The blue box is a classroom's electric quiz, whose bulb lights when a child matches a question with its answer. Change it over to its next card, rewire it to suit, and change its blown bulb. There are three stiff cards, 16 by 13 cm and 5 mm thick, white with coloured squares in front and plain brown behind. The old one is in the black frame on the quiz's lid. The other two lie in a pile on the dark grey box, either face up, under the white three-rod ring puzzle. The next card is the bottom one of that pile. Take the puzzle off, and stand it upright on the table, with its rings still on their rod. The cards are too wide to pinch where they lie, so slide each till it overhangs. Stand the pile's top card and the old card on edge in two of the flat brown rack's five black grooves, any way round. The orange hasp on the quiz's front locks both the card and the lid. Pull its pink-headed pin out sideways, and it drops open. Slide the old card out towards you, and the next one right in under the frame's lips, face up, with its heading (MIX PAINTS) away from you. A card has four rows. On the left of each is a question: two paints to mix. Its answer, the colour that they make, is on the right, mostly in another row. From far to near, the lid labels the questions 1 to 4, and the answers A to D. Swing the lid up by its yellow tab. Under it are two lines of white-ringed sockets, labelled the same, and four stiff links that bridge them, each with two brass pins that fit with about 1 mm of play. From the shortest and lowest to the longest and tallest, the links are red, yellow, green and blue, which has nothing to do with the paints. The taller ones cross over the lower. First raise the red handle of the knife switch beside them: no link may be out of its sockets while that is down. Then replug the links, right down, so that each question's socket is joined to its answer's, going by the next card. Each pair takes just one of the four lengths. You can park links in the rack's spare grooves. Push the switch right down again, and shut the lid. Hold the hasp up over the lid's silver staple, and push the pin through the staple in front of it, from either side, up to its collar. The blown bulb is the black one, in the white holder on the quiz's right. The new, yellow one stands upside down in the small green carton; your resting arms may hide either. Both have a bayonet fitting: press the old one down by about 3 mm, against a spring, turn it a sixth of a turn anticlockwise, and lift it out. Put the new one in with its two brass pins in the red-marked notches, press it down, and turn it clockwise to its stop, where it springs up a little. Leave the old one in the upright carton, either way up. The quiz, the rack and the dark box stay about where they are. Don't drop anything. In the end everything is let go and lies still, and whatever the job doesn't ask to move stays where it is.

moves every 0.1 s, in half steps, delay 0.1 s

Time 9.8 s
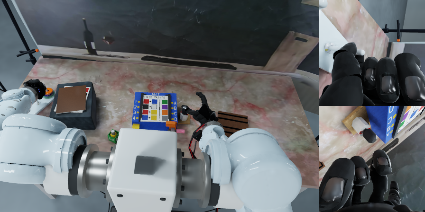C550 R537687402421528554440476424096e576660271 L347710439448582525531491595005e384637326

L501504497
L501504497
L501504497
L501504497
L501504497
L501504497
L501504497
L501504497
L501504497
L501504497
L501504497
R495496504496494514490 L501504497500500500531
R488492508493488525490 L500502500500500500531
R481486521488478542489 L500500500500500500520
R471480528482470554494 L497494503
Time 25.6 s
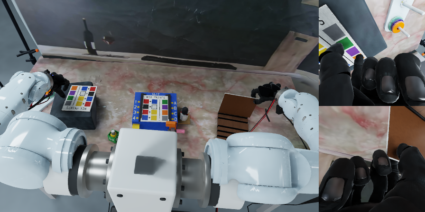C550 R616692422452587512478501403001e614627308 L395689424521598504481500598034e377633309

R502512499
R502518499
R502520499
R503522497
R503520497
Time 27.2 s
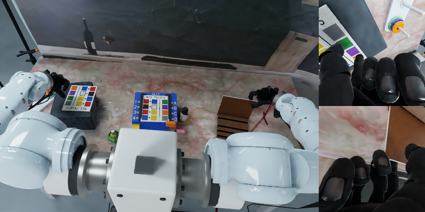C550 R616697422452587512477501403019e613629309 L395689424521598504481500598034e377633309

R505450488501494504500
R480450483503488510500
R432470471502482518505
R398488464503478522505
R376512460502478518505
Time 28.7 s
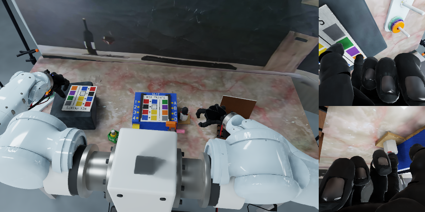C550 R549707399434575501499501400027e611636298 L395689424521598504481500598034e377633309

R438512465
R472504484
R487502492
hold
hold
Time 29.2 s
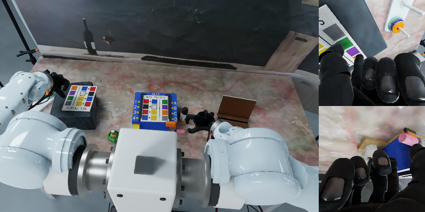C550 R539709394433574501499500400027e608640296 L395689424521598504481500598034e378634310

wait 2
R491516497499504504500 L522502503497500503500
R479530494500508506500 L544502505495502504500
R472542492499506504500 L592498512494508502500
R470540497 L623498515491508505500
R477530501 L645492519491510505500
R485516505 L650488521492512502500
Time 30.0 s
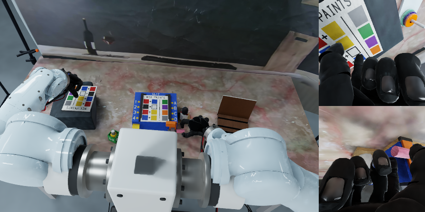C550 R533717393431572503496500400027e604645296 L412690425517599497484506598034e383639318

R496506506 L648488522494512502500
R499502504 L647490520493510504500
R503500503502502499471 L649492519493510504500
R501500504502500499471 L647494520493510504500
R501500502500500500492 L645500519493510504500
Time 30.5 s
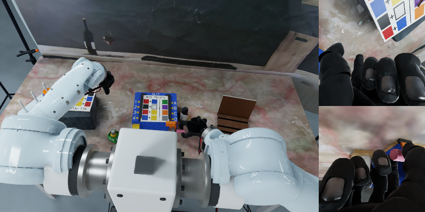C550 R532718393431572504495500400012e603647296 L447688429512599489491512599034e400648336

R500500500500500500492 L645504519491512505500
R500500500500500500492 L644512517489512506500
L642518517490510507500
R515500501 L637528515490508507500
R530500501 L633534514488508508500
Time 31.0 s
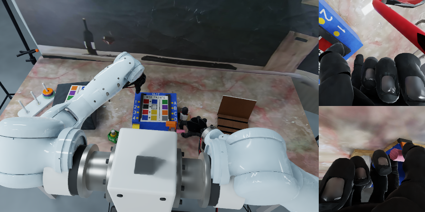C550 R532718393431572504495500400012e603647296 L482691434506598480499520598034e425649353

R546502500 L598530510490508507500
R552502500 L568522508494506506500
R560506497501500496492 L529512505
R567508493499500490492 L511504501
R556526480499496477492
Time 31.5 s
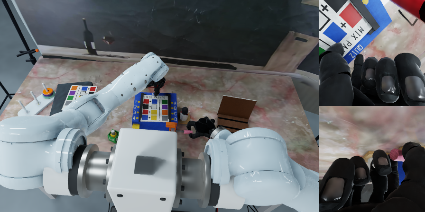C550 R543718392432573503496500400012e606643295 L500697435500596474502526596034e443645359

R540542468498494469492
R515538474498496482492
R503526489
R502512499
R500504500
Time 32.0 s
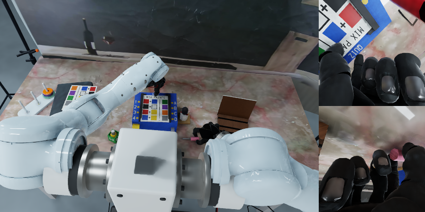C550 R549726388444583501498500400012e608641295 L500697435500597474502526596034e443645359

hold
hold
R501500502500500500524
R501500502500500500524
R501500502500500500515
hold
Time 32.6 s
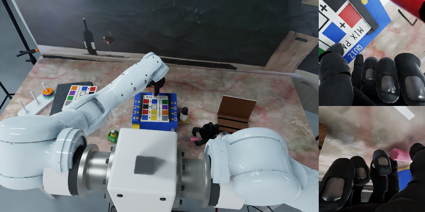C550 R549726388444583501498500400027e608641295 L500697435500597474502526597034e443645359

hold
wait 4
R500478500
R500456500
R501438491500504513500
R500434479495510525500
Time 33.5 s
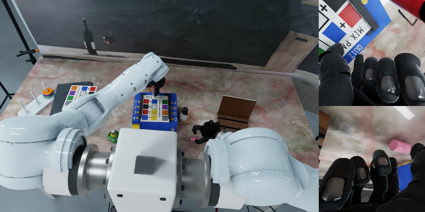C550 R549721388442581501498499400028e610638294 L500697435500597474502526597034e443645359

R495448466485520545500
R487458458475528560500
R483474459461536563500
R477478468454538561500
R467480477451538556500
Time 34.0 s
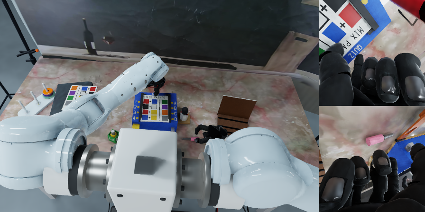C550 R547709381412547506479471407028e613631288 L500697435500597474502526597034e443645359

R465484482447538551500
R458486493444538549496
R453488498442540548500
R448490508441540546500
R446490515441540544500e458558482
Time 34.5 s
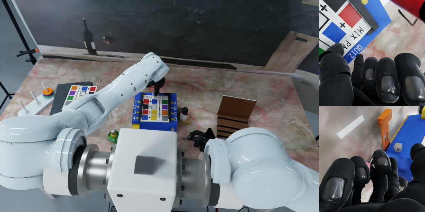C550 R537707378404511527475420446028e610635285 L500697435500597474502526597034e443645359

R440488530440536542500e441576494
R436486542442534542500
R450484548457524529500
R465488543470512518500
R486494528488506508500e486516530
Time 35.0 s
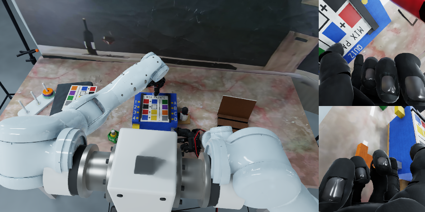C550 R522705385413500550498400496028e597652285 L500697435500597474502526597034e443645359

R498498513e505498515
R504504499
R504502499
R504502499
hold
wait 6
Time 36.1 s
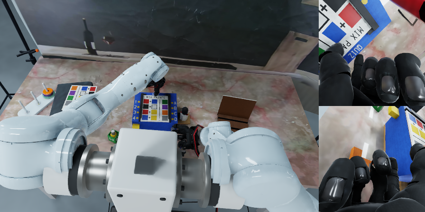C550 R521705387415499552500400499028e595653288 L500697435500597474502526597034e444645359

hold
L500514500
L500530500
L499532496
L498526494
L499512496
L499506498
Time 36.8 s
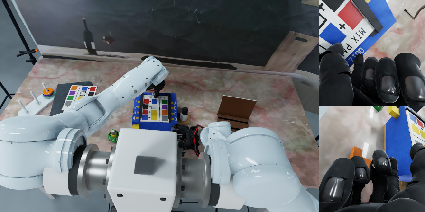C550 R522705387415499552500400499028e595653288 L500702435500597474502526597034e444646358

L499502492
L499502484
L498502473
L497502470
L499502458
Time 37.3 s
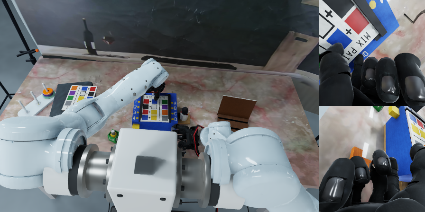C550 R522705387415499552500400499028e595653288 L500702432500597474502526597034e442648356

L499502450
L499504446
L497504446
L499504456
L498502469
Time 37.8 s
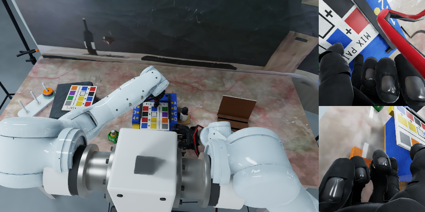C550 R522705387415499552500400499028e595653288 L500702421500597474502526597034e437652352

L499500484
L498502494
hold
L497502499
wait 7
R487498494 L497486505
R475498487 L497472511
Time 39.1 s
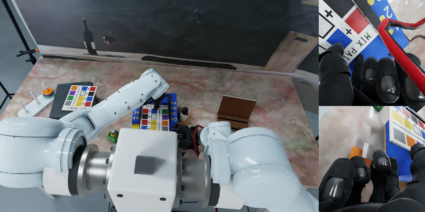C550 R521705387415500552500400499028e595653288 L500702418500597474502526596034e436653350

R464498493 L500452515
R463500503e497506524 L503442510
R472498511e506500532 L504460507
R485500511 L506484504
R494502506 L504498499
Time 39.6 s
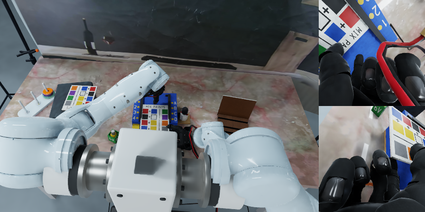C550 R515705387415499552500400499028e594655290 L499693420500597474501526597034e436651353

R497500505
hold
hold
hold
R499500503498500501474
R500500500497500499474
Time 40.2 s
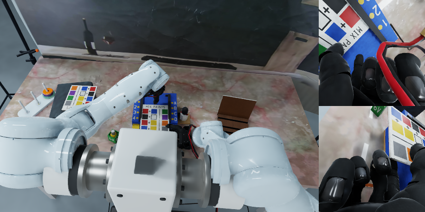C550 R514705387415499552500400499015e594655291 L500693420500597474502526597034e436651353

hold
hold
hold
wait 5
R499500490
R499500477
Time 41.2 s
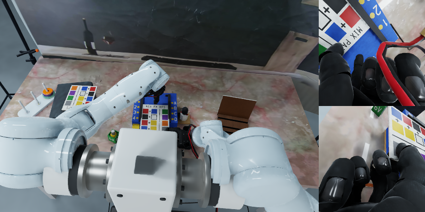C550 R514705387415500552500400500000e594655292 L500693419500597474502526597034e436651353

R499500452e529472478
R499500437e536464469 Le490492509
R494504418 Le490490509
R493504408 L496500506
R494500403 L497500503
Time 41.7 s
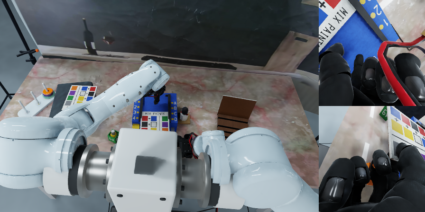C550 R514704377415500553499400499000e599649286 L500693419500596474502526596034e435650354

R495498405
R495478432
R497462457
R497468484
R498490492
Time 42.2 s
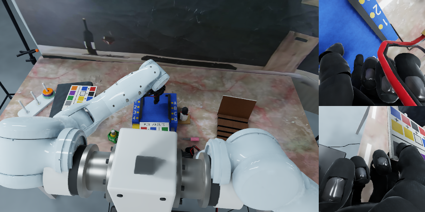C550 R514700359415501552499400500000e606639277 L500693419500597474502526596034e435650354

hold
hold
R520496508510496497500 L475498502
R540490519520494491500 L453498503
R581484541537486478500 L404494508504498499500
R608478554546480468500 L373490509505500496500
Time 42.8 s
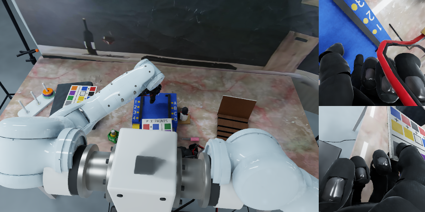C550 R519697362413499549495401488000e610633279 L493692420500597474502526597034e429649353

R625476563548476461500 L352486510505498496500
R626476558544472461500 L352482510505498496500
R628478559541472457500 L352480510507498496500
R629482561540470455500 L351482508508500493500
R627484562536468455500 L349484509508500493500
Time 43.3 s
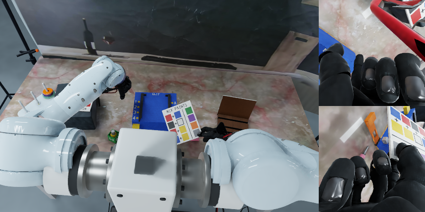C550 R549690377405514529472421445000e620610289 L459689423505598479504521598034e403646341

R632484563533470454500 L347486509508498493500
R632482569533470452500 L346492510510496493500
R632484571533468452500 L346498510513496494500
R633486575531470452500 L343510509511498494500
R635486578528472451500 L345516508510498493500
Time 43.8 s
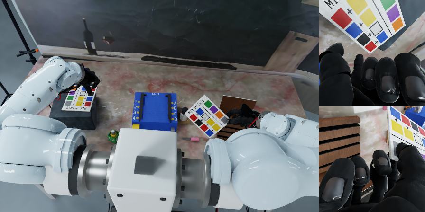C550 R580687392413548508468456416000e621604294 L423686426514598489505510599034e382635325

R631486586526474452500e480608509 L346530510510496493500
R628488589526476452500e475594540 L351542512510496493500
R612498581521480455500 L387544507507496496500
R600504575516482457500 L420536505505496496500
R559520546509490476500 L465520501
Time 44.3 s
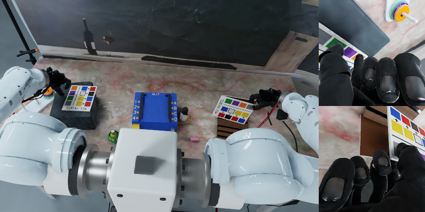C550 R610688411442581502479487403000e616625298 L391693429521598499505500600034e376628317

R523530520504498494500 L485510499
R504528501
R500512500
hold
hold
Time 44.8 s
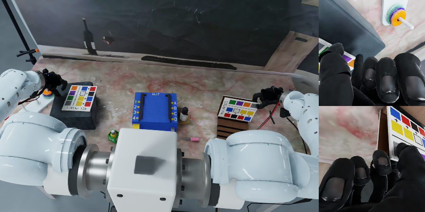C550 R616692415447585503481491402000e614630305 L388694429522598500504500600034e376628317

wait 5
R499500498
R499500498497502499500
R499506498
R499510498
R501516496
R501518496
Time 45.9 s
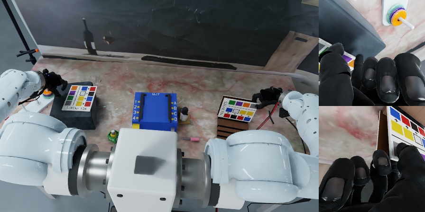C550 R615693415448585502480490402000e613630305 L388694429522598499504500600034e376628317

R501520496
R499520496
R499520496
R501518496
R501512497
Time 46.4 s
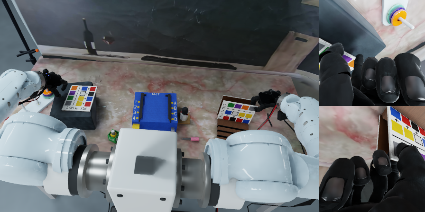C550 R615697414448585502480490403000e613632305 L388694429522598499504500600034e376628317

R500506500
R500502500
hold
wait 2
R500500500500500500522
R500500500500500500522
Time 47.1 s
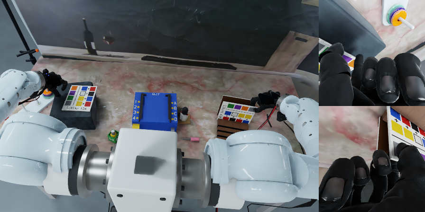C550 R615698414447585502480490403003e612633306 L388694429522598499504500600034e376628317

R500500500500500500515
hold
hold
hold
hold
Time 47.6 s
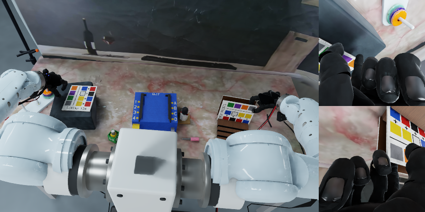C550 R615698414447585502480490403019e612632305 L388694429522598499504500600034e376628317

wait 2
R512482498
R523462499
R523434501501498504500
R512418505502498508500
R464432512502494531500
R418452518500490552500
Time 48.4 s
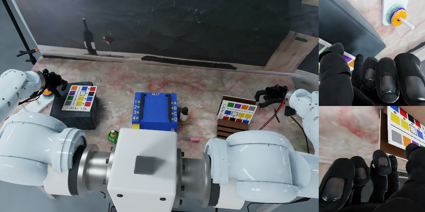C550 R618688414444583502481489402019e614628305 L388694429522598499504500600034e376628317

R399472520494492554500
R403474519492494547500
R400476515488496540500
R395478515484500535500
R390476512483502531500
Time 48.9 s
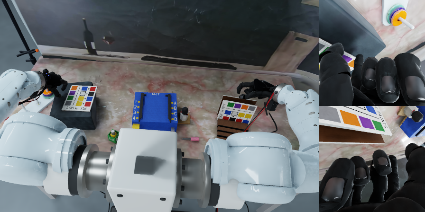C550 R592678419413549494494477403019e610635312 L388694429522598499504500600034e376628317

R389478506481502527500
R388482505478504522500
R385480503477506520500
R385480501475508519500
R384482499474508517500
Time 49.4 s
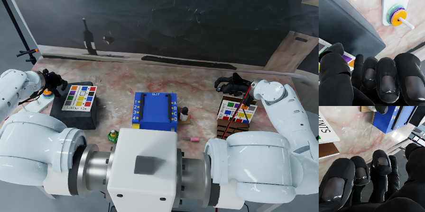C550 R566672422404527493494458410019e607639312 L388694429522598499504500600034e376628317

R384482499475510514500
R382484500475510512500
R384486498473512513500
R382482498472514511500
R384484498473516509500
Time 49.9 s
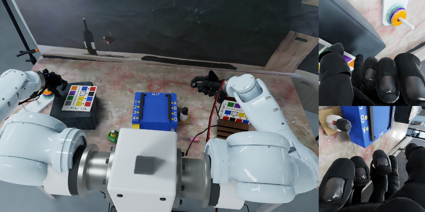C550 R538669423401514500490436424019e600645315 L388694429522598499504500600034e376628317

R382484498473516509500e444540529
R383488496473516509505e433544532
R383488496474516510505
R384494493473516509500
R384500493473518507500
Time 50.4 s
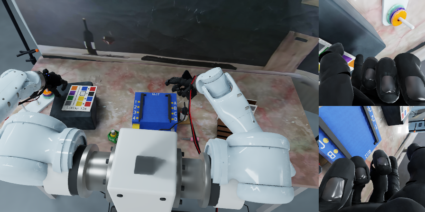C550 R513668423401510513485420443023e587654321 L388694429522598499504500600034e376628317

R386504491475518506500
R389522494468524500500e510428596
R371544483462524500500e461462586
R363556479458526499500e418490573
R357560473460522500500e391512552
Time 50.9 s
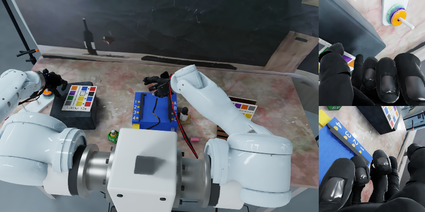C550 R486667422404504526486408463023e580650335 L388694429522598499504500600034e376628317

R363558473465518501500e383520534
R383554475475510506500
R409556485480508509500
R413570478480504509500
R418574474482500510500e454492515
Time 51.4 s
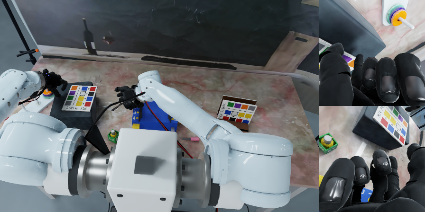C550 R459679418407507536487402486023e558653342 L388694429522598499504500600034e376628317

R426584471485494511500e468486517
R435588475489490512500
R451574478490490509500
R467558483492492507500
R486528494497496503500
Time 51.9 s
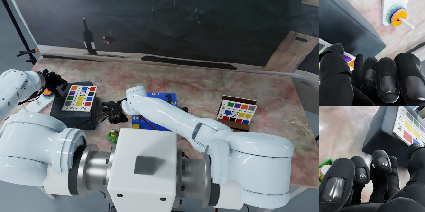C550 R439698411405500530499400499023e547652344 L388694429522598499504500600034e376628317

R497512499
hold
hold
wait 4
L505514496
L509528495
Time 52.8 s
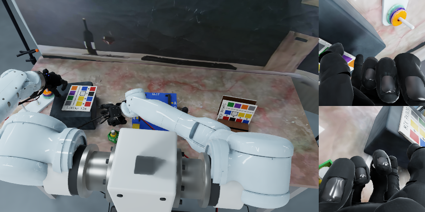C550 R438701410404500529500400500023e546652344 L388695429521598500504499600034e376629317

L506530494
L503522497
L500510500
L500504500
L506500500
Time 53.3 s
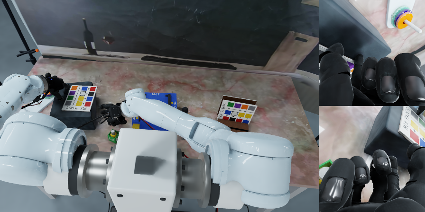C550 R438701410404500529500400500023e546652344 L389699428522598499504500600034e377631317

L513500500
L523502499
L525502498
L535502497
L545502496
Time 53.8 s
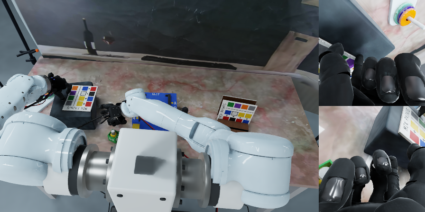C550 R438701410404500529500400500023e546652344 L393699429521598500504499600034e377631317

L539502496
L524502496
L510502497
L506502498
L504502499
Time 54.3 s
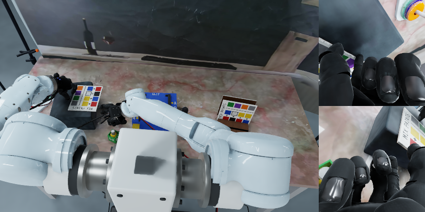C550 R438701410404500529500400500023e545652344 L399699428521598500504499600034e378632317

hold
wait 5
R485500507 L497486499
R471500514 L495470497
R463498514 L490454501
R463502514 L490446503
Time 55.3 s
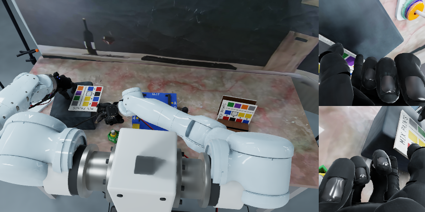C550 R434701412404500529500400500023e541650345 L399696428522598499504500600034e377631317

R472504511 L495464504
R483502507 L497484503
R496504506 L496496501
L496496501
L496496501
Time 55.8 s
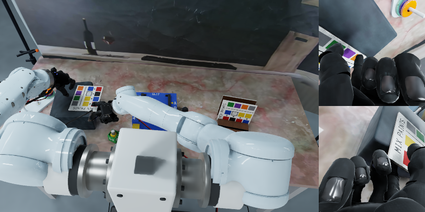C550 R429701414404500529500400500023e534647347 L398691428522598499504500600034e376628316

L496496501
L496496501
R500500500500500500475 L499496503
R500500500500500500475 L499496503
L499496503
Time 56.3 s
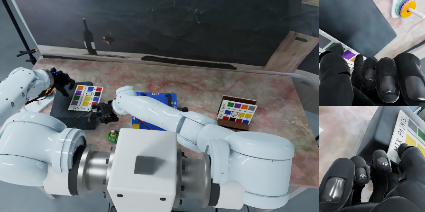C550 R429701414404500529500400500003e534647347 L398691428522598499504500600034e376628316

L499496503
L499496503
L499496503
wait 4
R504488501
R506476500
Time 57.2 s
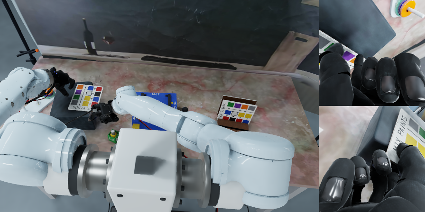C550 R429701414404500529500400500001e535647347 L398691428522598499504500600034e376628316

R513460500
R519454500
R513468502
R503486501e513496506
Re506494506
